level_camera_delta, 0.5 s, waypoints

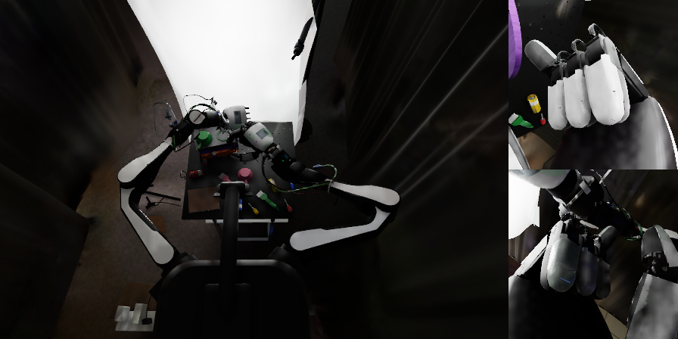R -85 857 534, -96 22 -19, 28 55 -78, 32, tips 36 99 70, 38 43 76, 23 74 6, 39 72 -7, 54 70 -19. L -100 983 725, 0 100 0, 97 0 25, 22, tips 36 -98 73, 35 -50 75, 19 -74 13, 34 -73 -1, 48 -73 -14. Camera 1163, -1 89 46, 100 1 0

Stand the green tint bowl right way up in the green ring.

R500500500500500500507t500500500i500500500 L448474486488499496532t499493502i500507502
